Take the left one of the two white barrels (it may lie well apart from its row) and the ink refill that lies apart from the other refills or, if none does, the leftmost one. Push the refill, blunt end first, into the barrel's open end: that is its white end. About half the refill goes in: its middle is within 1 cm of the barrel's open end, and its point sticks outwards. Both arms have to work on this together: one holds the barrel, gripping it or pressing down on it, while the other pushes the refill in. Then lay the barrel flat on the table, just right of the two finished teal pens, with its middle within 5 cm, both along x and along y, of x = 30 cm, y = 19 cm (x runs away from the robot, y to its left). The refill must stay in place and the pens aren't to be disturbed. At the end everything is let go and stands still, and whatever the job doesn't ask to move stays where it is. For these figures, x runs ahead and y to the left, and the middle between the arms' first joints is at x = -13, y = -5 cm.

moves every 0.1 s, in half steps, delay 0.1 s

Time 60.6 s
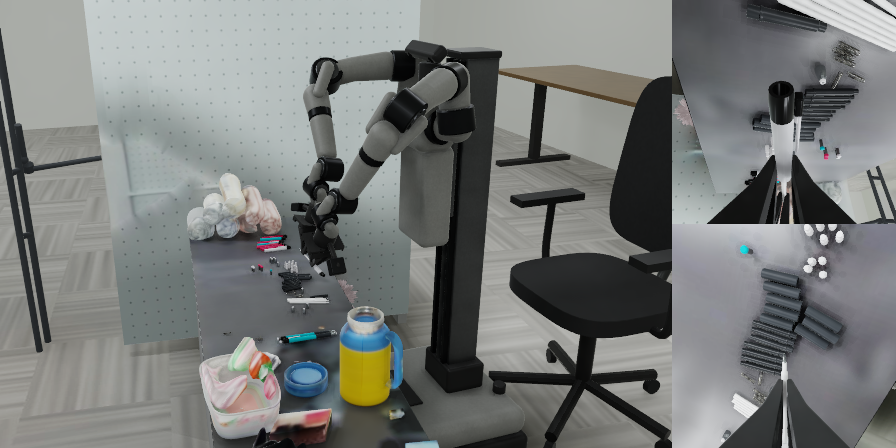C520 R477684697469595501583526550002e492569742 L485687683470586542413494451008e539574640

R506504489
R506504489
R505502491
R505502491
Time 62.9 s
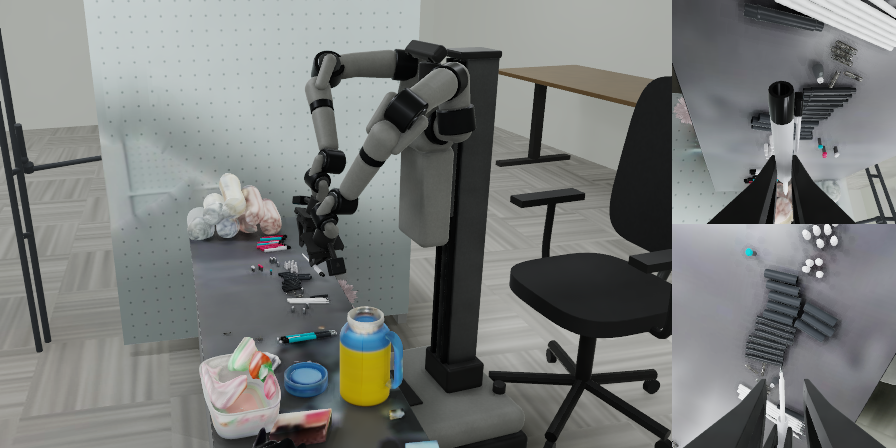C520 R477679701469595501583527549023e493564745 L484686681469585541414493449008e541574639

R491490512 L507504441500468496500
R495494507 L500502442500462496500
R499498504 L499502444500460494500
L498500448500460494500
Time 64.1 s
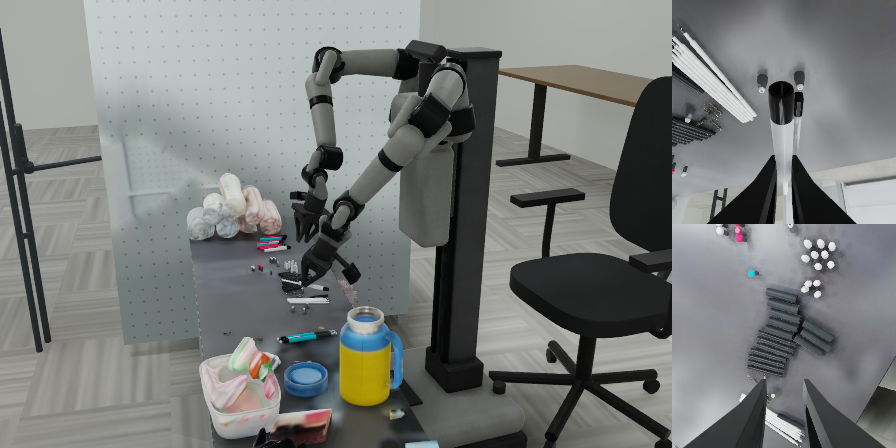C520 R476677702469595501583527549023e494562747 L480687649456589511477500403008e552575632

L494518447500462494500
L493518450500460494500
L494524453501460492500
L496528454501462492500
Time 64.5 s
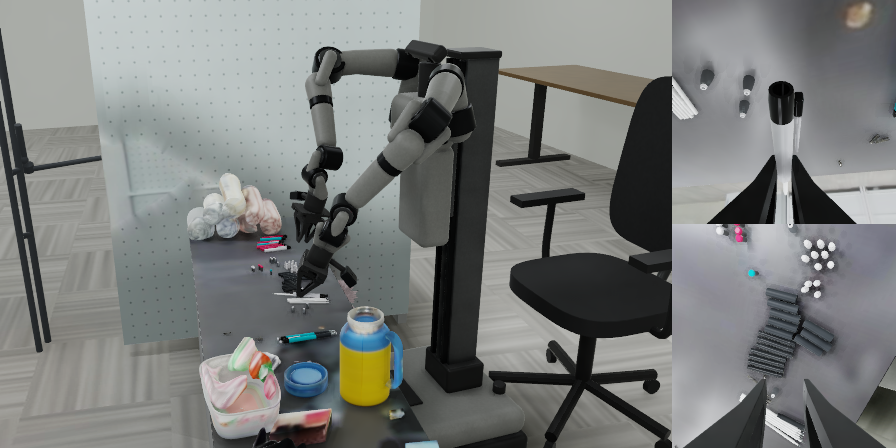C520 R476677702469595501583527549023e494562747 L477690639458591499505501400008e551579631

L496536458500462494500
L496538471500464494500
L501528485502478494500
L499524491501484496500
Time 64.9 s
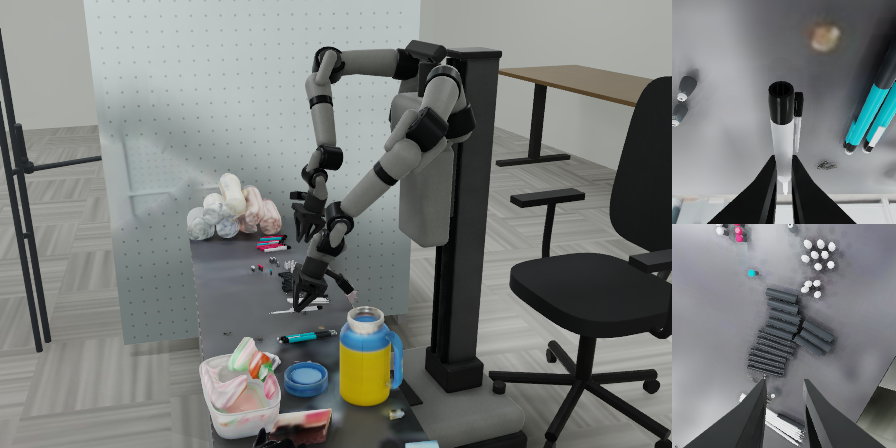C520 R476677702469595501583527549023e494562747 L477696632463592490527500404008e549583631

L496526488501484498500
L496524492501488498500
L501522496501494498500
L499518497
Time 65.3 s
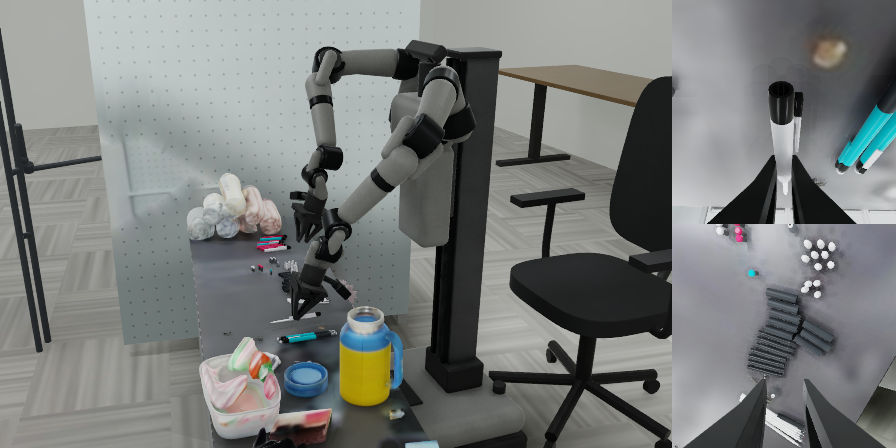C520 R476677702469595501583527549023e494562747 L476701630465593487534500406008e548587631

L499516497
L500512500
L498510499
L497510497
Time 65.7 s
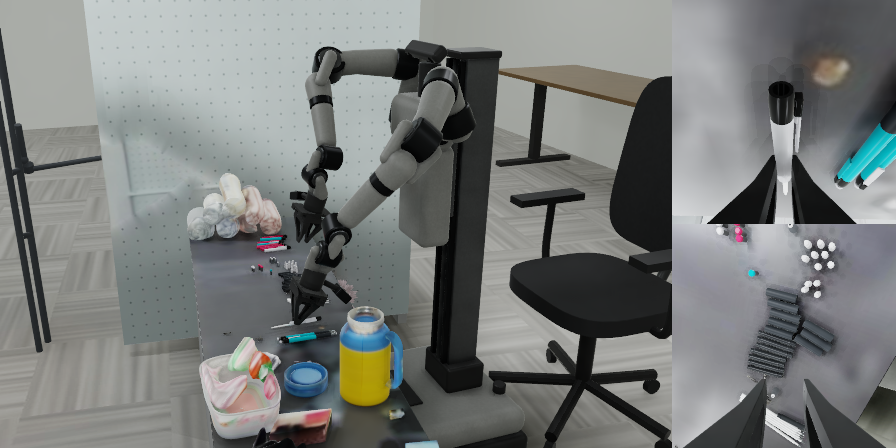C520 R476677702469595501583527549023e494562747 L476703630466593487535500406008e547589631

L498508499
L497506501
L497506501
L498504499
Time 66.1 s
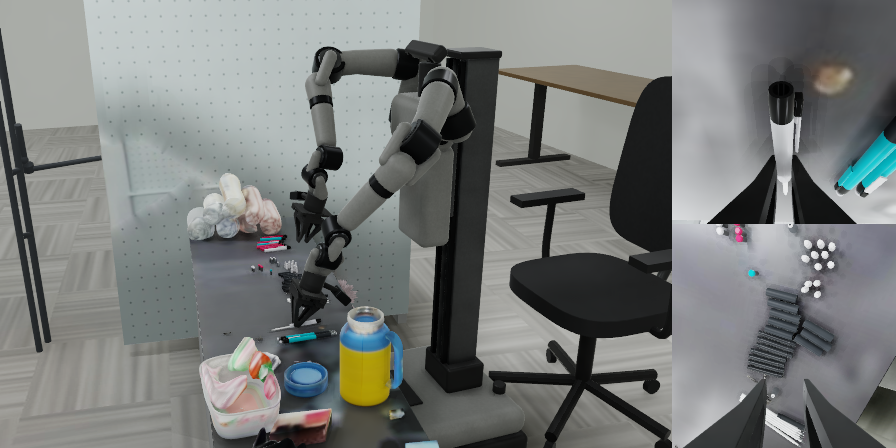C520 R476677702469595501583527549023e494562747 L476704630466593487536500407008e547590631

hold
hold
hold
hold
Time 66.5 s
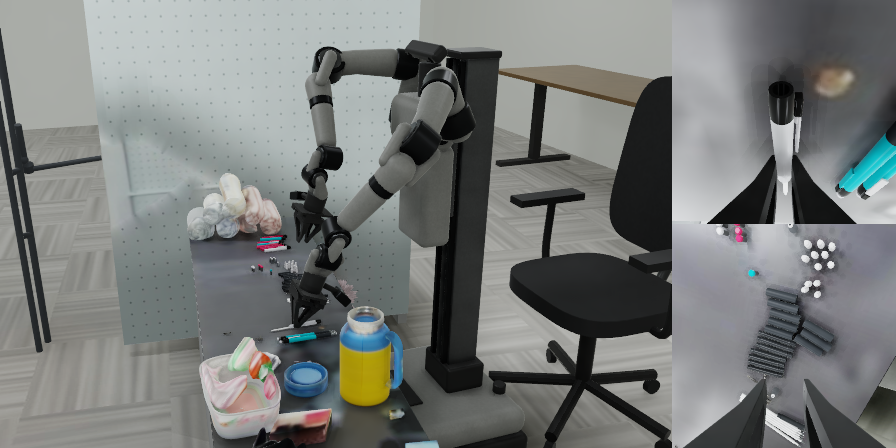C520 R476677702469595501583527549023e494562747 L476705629465593487535500406008e546590631

hold
L498500499500500500514
L498500499500500500513
L499500502500500500509
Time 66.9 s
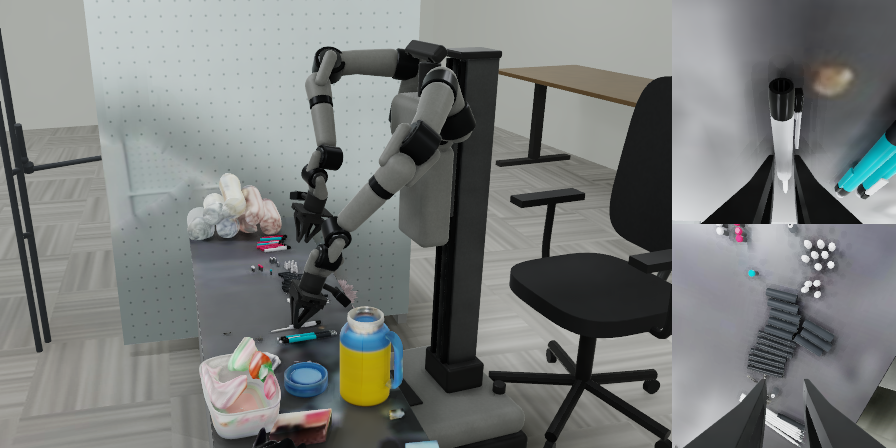C520 R476677702469595501583527549023e494562747 L476705629465593486535500406019e546590631

hold
hold
hold
L509458503
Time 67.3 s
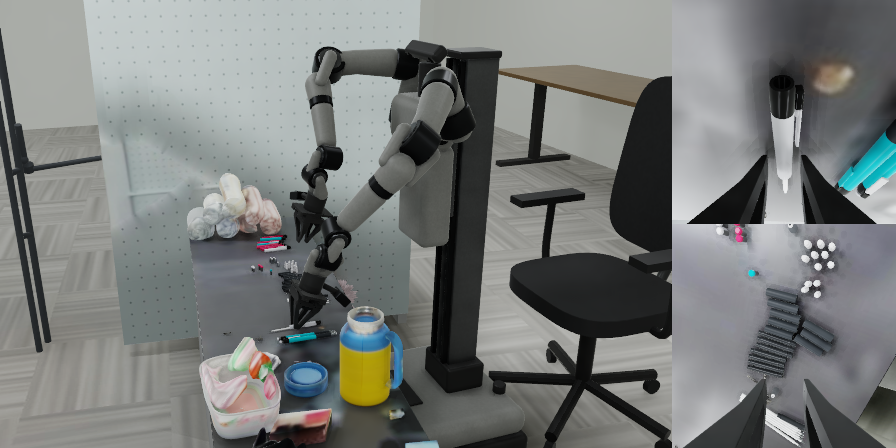C520 R476677702469595501583527549023e494562747 L476705629465593486535500406020e548588631

L519414507
L510384497
L502382484
L502408488
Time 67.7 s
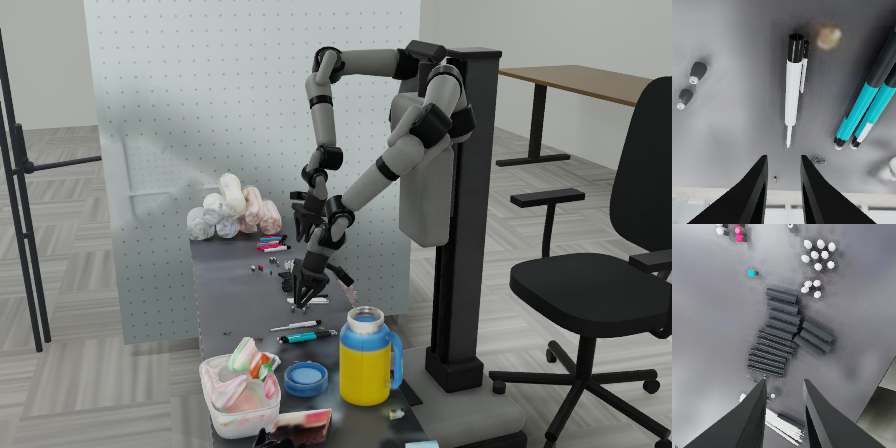C520 R476677702469595501583527549023e494562747 L477686631464593487534500406020e553578630

L505432498
L507466498
L506490500
L506500500
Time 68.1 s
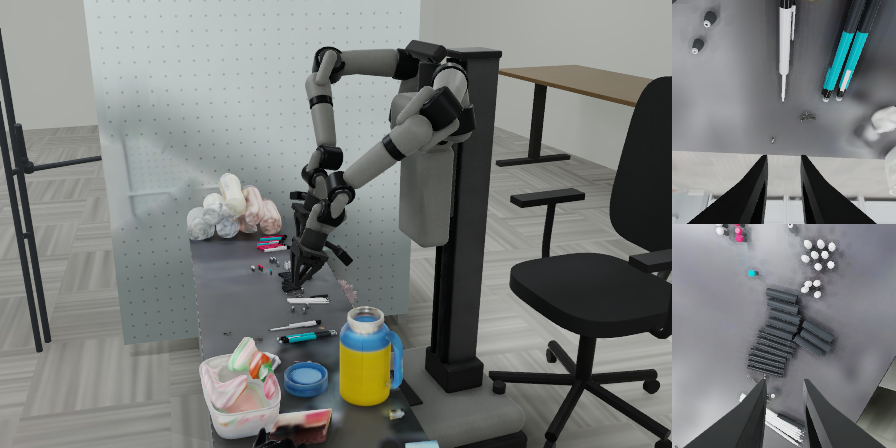C520 R476677702469595501583527549023e494562747 L477677630463592486534500406020e557571631

L508502503
L508502503
L508502503
L506502500
L504502500
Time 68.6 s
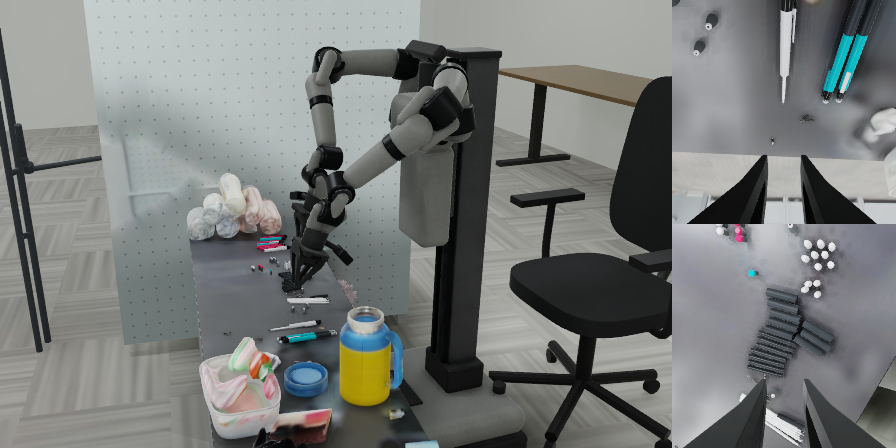C520 R476677702469595501583527549023e494562747 L477677631464592487535500406020e557571631

hold
hold
hold
hold
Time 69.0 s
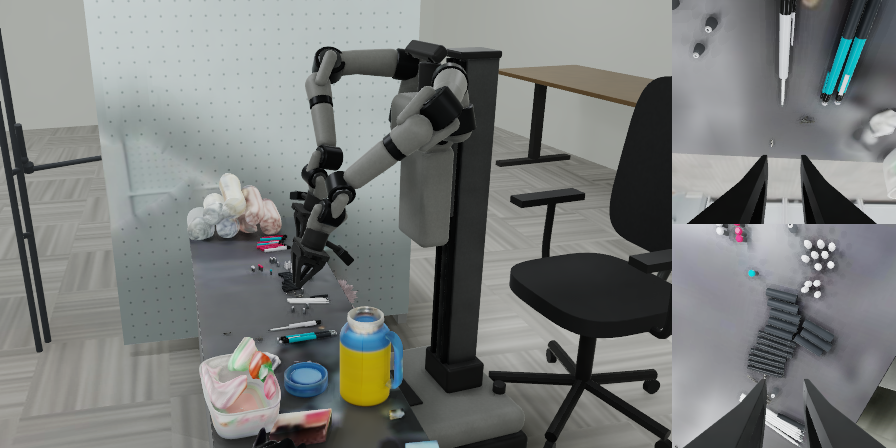C520 R476677702469595501583527549023e494562747 L478677631464592487535500406020e557571631

hold
hold
hold
hold
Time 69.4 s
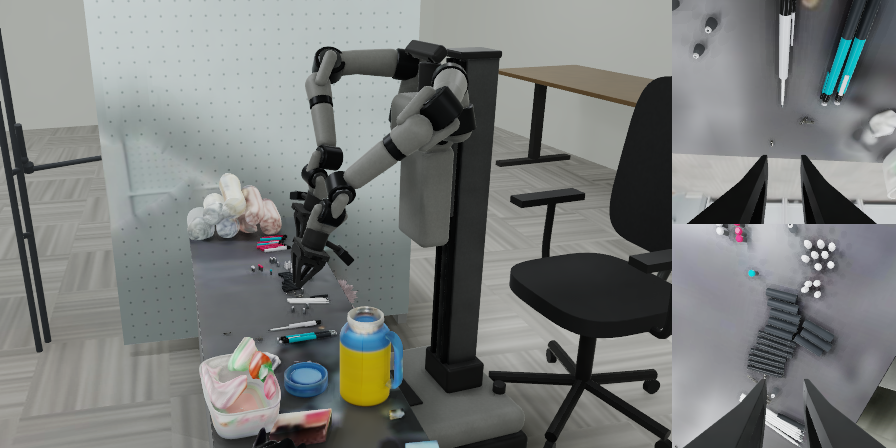C520 R476677702469595501583527549023e494562747 L478677631464593487535500406020e557571631

hold
hold
hold
hold
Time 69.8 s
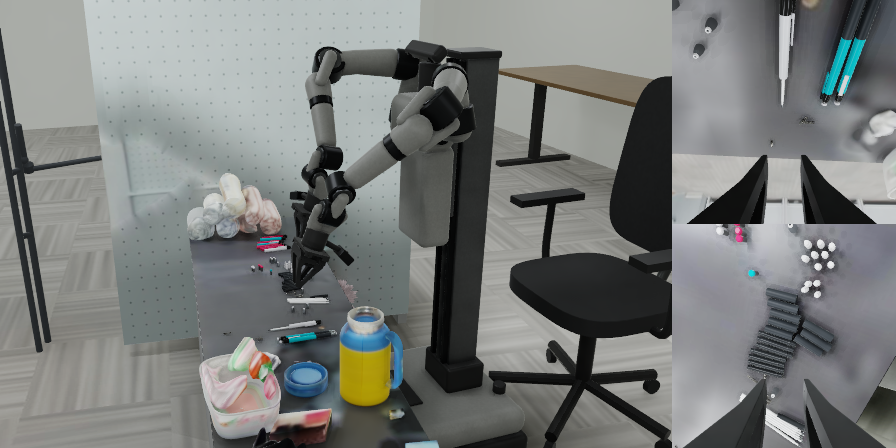C520 R476677702469595501583527549023e494562747 L478677631464593487535500406020e557571631

done
